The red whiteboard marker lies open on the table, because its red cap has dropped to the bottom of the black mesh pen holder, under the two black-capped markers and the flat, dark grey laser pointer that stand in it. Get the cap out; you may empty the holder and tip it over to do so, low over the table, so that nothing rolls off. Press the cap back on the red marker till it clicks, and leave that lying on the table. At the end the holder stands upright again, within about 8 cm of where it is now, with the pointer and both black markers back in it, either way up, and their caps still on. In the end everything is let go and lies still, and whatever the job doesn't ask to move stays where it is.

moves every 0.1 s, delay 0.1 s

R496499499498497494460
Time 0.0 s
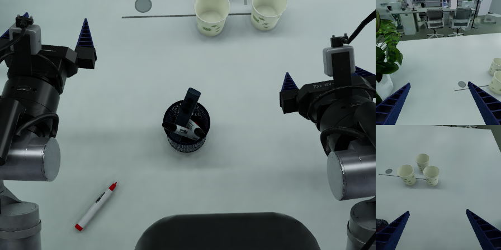C576 R558730333489562578599497516104e569721231 L445725357511527596599500488104e439722227

R493498498497495489460
R483495498493488478460e525489536
R476496496488484468473e527481556
R473494497484481464485
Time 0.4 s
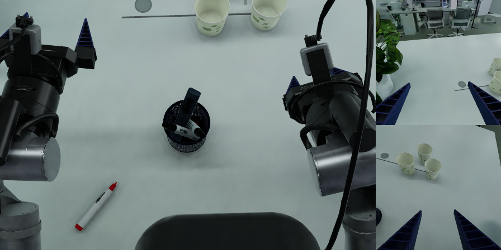C576 R554730331500573569590470531050e577712245 L445725357511527596599500488104e439722227

R472495496481481465495
R491500493476482456500e525346621
R502500493472483451500e468363596
R506496497471481451500e438395567
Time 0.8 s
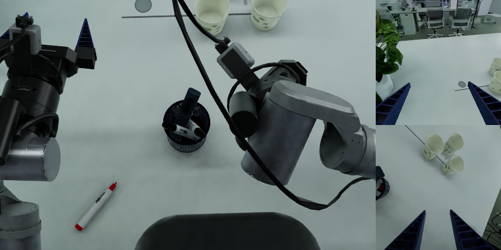C576 R537731327512587549560455566046e583681278 L445725357511527596599500488104e439722227

R497490501472478457500e422426542
R482492503476474471500e432461519
R475501499476472480500
R472506497480467487500
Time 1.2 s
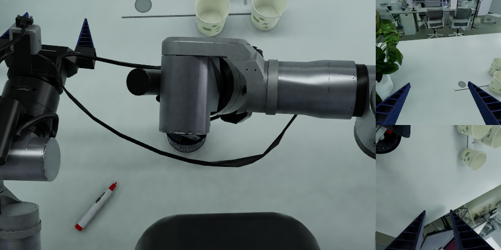C576 R531730326541588525505470595046e561658292 L445725357511527596599500488104e439722227

R471508496484463493500
R471510495490460498500e498485501
R470511495495458502500e509482501
R474510496500455502500
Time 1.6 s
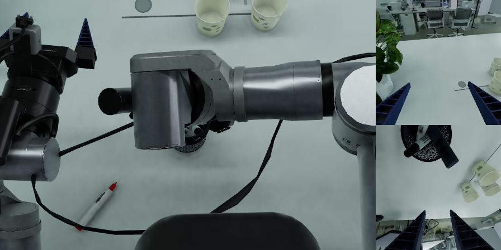C576 R518734324528590532448486585046e556655292 L445725357511527596599500488104e439722227

R474512494503455502500
R475514492505457501500
R477516491506460500500
R484513492505471499500
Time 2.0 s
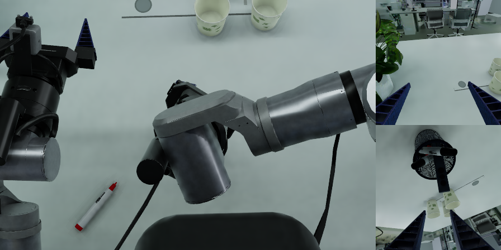C576 R506739323500587549409480535046e564653292 L445725357511527596599500488104e439722227

R491509494503482499500
R496504497501492500500
R500502498
hold
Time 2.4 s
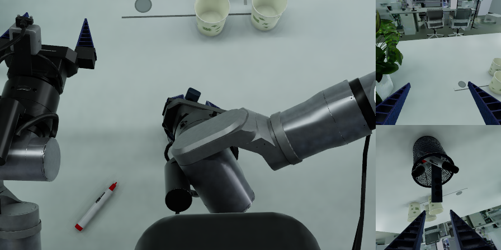C576 R504741321493586551404480520046e566654292 L445725357511527596599500488104e439722227

hold
R500505501
R499510502
R499519506
R498526509
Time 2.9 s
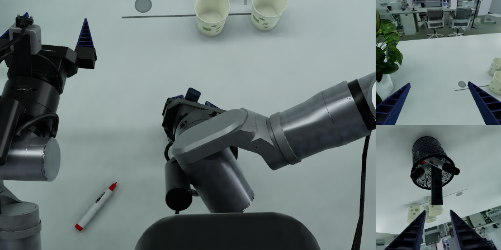C576 R503745323492586551404479520046e566656292 L445725357511527596599500488104e439722227

R500526510
R500522510499501500500
R500514508
R501509505
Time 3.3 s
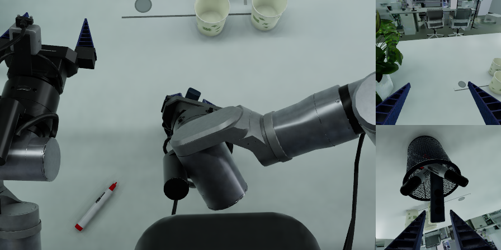C576 R503753326492586550404479521046e564661291 L445725357511527596599500488104e439722227

R500504502500500500460
R500502500500500500460
R499501500500500500469
R500501500500500500477
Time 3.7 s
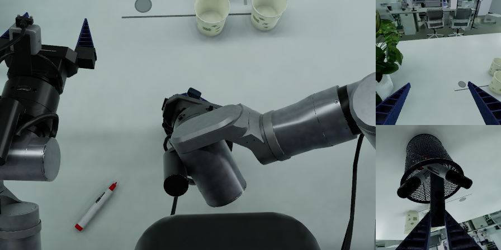C576 R503754327492586551405479521024e564662291 L445725357511527596599500488104e439722227

R500501500500500500477
R500501499500500500477
R501494501
R502488502
R505470510
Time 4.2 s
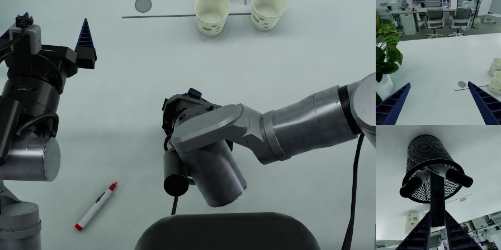C576 R504753327493586550404479521024e566659291 L445725357511527596599500488104e439722227

R508458515
R510449522
R512447524
R516451522501505503490e517459492
